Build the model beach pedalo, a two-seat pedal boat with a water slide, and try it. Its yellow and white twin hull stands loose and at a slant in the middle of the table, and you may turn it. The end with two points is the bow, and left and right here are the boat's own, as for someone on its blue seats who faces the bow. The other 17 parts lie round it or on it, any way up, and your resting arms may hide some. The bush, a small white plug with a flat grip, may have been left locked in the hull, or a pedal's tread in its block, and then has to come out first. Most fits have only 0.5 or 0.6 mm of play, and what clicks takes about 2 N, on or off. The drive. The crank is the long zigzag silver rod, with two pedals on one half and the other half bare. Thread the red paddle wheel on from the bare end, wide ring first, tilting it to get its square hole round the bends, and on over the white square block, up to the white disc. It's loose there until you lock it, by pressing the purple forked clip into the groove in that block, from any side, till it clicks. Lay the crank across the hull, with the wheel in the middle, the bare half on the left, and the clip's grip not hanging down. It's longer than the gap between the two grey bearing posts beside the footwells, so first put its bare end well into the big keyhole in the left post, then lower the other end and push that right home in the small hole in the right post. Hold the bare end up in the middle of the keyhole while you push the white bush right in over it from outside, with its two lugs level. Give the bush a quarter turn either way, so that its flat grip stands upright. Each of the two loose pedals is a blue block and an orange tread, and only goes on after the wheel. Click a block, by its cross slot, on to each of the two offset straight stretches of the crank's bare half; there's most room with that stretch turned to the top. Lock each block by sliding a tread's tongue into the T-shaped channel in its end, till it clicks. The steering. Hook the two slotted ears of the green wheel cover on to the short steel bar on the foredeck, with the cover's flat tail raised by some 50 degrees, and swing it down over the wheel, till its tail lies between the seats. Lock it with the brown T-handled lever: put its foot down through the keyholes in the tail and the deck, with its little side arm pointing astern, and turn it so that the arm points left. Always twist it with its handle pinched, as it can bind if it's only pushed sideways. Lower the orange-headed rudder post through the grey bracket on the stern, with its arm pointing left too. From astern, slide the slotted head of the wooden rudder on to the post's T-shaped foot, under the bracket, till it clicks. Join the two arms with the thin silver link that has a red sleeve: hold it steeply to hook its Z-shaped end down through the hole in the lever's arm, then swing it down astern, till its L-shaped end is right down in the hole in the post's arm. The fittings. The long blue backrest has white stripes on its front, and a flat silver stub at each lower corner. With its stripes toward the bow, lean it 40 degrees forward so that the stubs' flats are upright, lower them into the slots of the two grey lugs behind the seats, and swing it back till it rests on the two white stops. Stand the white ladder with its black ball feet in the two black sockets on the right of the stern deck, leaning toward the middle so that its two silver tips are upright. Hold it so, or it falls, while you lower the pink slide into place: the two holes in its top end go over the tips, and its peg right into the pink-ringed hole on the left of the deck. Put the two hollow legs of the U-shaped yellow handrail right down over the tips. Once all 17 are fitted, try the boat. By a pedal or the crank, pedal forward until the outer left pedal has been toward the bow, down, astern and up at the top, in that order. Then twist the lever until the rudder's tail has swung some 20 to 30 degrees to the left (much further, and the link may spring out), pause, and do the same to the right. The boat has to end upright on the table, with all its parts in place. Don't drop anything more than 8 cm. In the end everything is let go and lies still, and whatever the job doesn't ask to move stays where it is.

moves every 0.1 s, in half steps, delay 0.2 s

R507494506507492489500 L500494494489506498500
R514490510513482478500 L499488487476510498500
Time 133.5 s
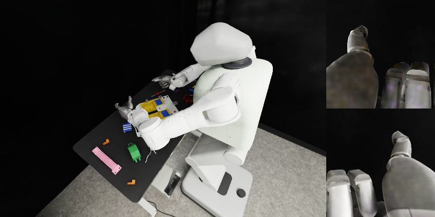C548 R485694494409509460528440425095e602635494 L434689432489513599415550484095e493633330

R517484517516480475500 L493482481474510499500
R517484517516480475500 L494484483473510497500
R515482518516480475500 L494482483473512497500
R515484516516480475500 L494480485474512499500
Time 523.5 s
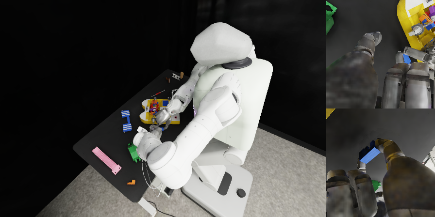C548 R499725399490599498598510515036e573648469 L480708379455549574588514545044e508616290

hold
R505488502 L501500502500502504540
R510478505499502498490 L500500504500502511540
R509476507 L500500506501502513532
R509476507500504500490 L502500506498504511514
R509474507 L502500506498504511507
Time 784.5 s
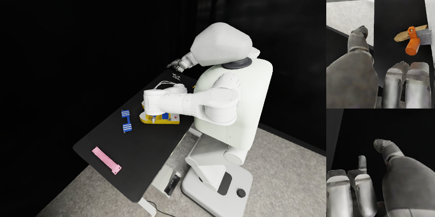C548 R514696557414552496475452416029e601614500 L547710440527593475479531593093e493623366

R485512482512486491500
R481512479514484491500
R485510482511486494500
R485510482511486494500
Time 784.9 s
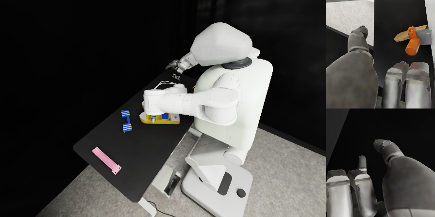C548 R511698553418557493481461410029e598614499 L547710440527593475479531593093e493623366

R486512480512486491500
R483512479512484491500
R486510480511486494500
R488512479509486495500
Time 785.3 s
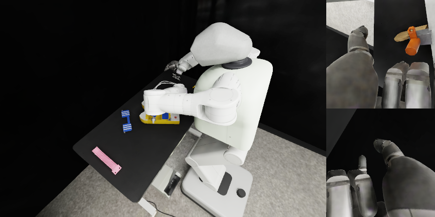C548 R508700550421561490488468406029e595615499 L547710440527593475479531593093e493623366

R487514477511484494500e476498492
R486514475511484494500e475498490
R484512476511484494500
R493508488507492495500
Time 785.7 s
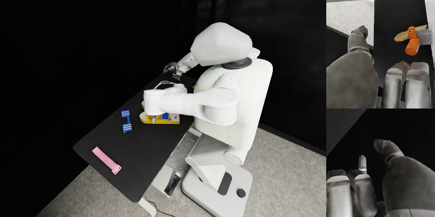C548 R505702546425565486497476403029e591615497 L547710440527593475479531593093e493623366

R494510485505492496500
R492514479509486495500
R491514476509484495500
R491514476509486495500
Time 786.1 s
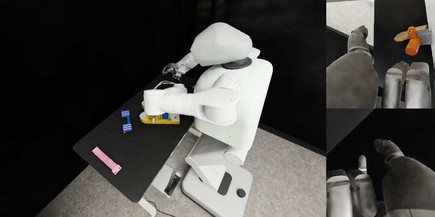C548 R503705542429569484506482402029e588615496 L547710440527593475479531593093e493623366

R493512481507490495500
R495512481507490495500
R494514479507486495500
R493514475507484495500
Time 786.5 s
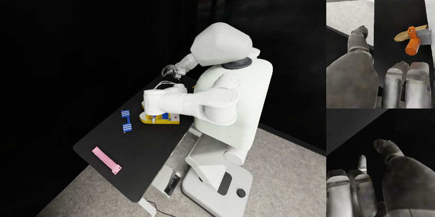C548 R501707538433572482513487402029e586616495 L547710440527593475479531593093e493623366

R495516474506486493500
R494514479507488495500
R496514478507488495500
R497516475507486495500
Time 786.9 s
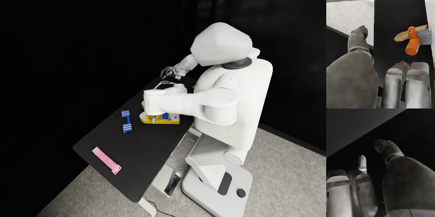C548 R500710533437575479522491403029e584617494 L547710440527593475479531593093e493623366

R495516474507486495500
R495516474507488495500
R496514474505488496500
R497512482503490497500
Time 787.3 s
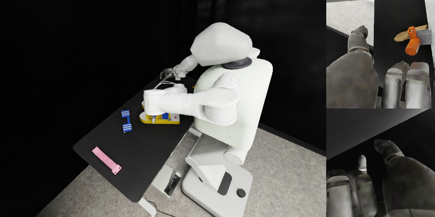C548 R499713528442578477532495405029e582618493 L547710440527593475479531593093e493623366

R500512483503490497500
R500516477505490496500
R499516475505488496500e483502489
R499516475504488494500
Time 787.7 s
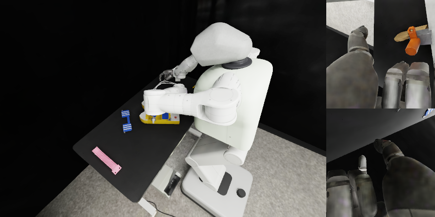C548 R499716524446580475538497408029e580619491 L547710440527593475479531593093e493623366

R497514475503490497500
R500514477503490497500
R502514482503490497500
R500510483503492497500
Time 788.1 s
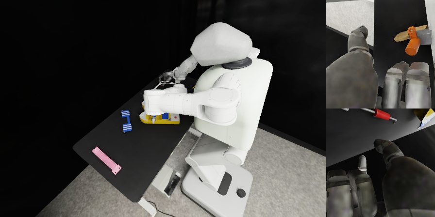C548 R499719519450582473545499411029e577619490 L547710440527593475479531593093e493623366

R501510485503494497500
R499510485501494497500
R501510487501494497500
R501510487501494497500
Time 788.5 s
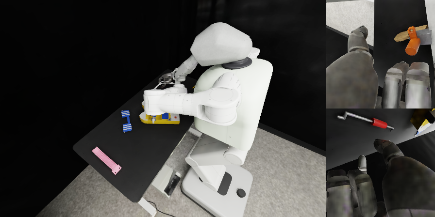C548 R498720516453584472550499413029e576620489 L547710440527593475479531593093e493623366

R500508489502494499500
R500508489502494499500
R501506491
R501506491501496497500
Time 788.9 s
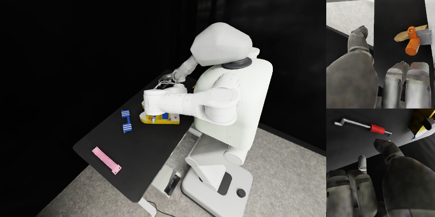C548 R498722514454584471553500415029e575621488 L547710440527593475479531593093e493623366

R502506493
R502504493501496497500
R502504493
R500504494
